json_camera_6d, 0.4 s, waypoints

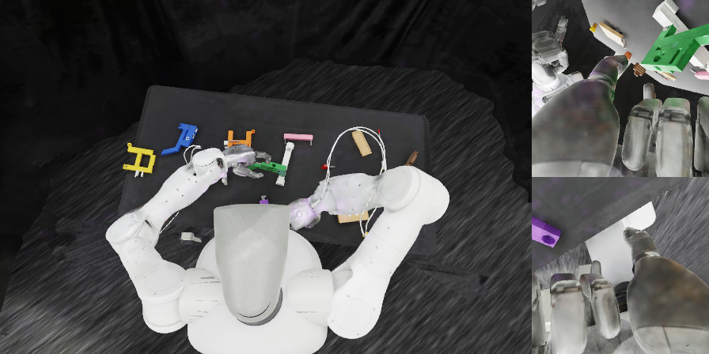R 116 173 1183, -1 30 95, 99 -15 6, 52, tips -51 -66 201, -49 -128 202, -24 -78 98, -3 -82 92, 18 -87 80. L -10 -31 1217, 67 42 61, 41 -90 16, 39, tips -47 69 198, -46 117 199, -25 75 101, -5 78 96, 15 80 86. Camera 1288, -1 -30 -96
{"right": {"position": [0.116, 0.173, 1.183], "rotation": [-0.164, -0.940, 0.299, 0.986, -0.154, 0.055], "gripper": 0.052, "thumb": [-0.051, -0.066, 0.201], "index": [-0.049, -0.128, 0.202], "middle": [-0.024, -0.078, 0.098], "ring": [-0.003, -0.082, 0.092], "little": [0.018, -0.087, 0.080]}, "left": {"position": [-0.010, -0.031, 1.217], "rotation": [-0.615, -0.147, 0.775, 0.415, -0.896, 0.159], "gripper": 0.039, "thumb": [-0.047, 0.069, 0.198], "index": [-0.046, 0.117, 0.199], "middle": [-0.025, 0.075, 0.101], "ring": [-0.005, 0.078, 0.096], "little": [0.015, 0.080, 0.086]}}

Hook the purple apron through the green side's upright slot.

{"right": {"position": [0.116, 0.173, 1.183], "rotation": [-0.164, -0.940, 0.300, 0.987, -0.154, 0.055], "gripper": 0.055, "thumb": [-0.051, -0.066, 0.201], "index": [-0.048, -0.127, 0.202], "middle": [-0.024, -0.078, 0.098], "ring": [-0.003, -0.082, 0.092], "little": [0.018, -0.087, 0.080]}, "left": {"position": [-0.008, 0.013, 1.201], "rotation": [-0.562, -0.444, 0.698, 0.675, -0.734, 0.076], "gripper": 0.047, "thumb": [-0.048, 0.067, 0.199], "index": [-0.047, 0.119, 0.199], "middle": [-0.025, 0.075, 0.101], "ring": [-0.005, 0.078, 0.096], "little": [0.015, 0.081, 0.086]}}
